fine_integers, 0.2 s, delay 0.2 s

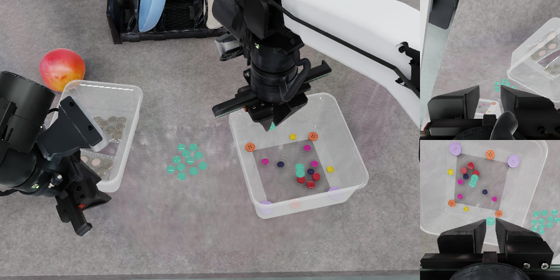R 307 -80 104, 1 -3 -100, -38 92 -3, 13. L 200 158 113, 22 -41 -88, 88 47 0, 29. Camera -116 -11 717, 54 3 -84, 0 -100 -3
30737,-7994,10394,-6163,30772,-547,1330,19963,15801,11280,13889,23222,-3462,2898

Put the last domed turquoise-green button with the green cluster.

30340,-6786,10501,-6131,30796,-527,426,19968,15801,11287,13891,23228,-3462,2945
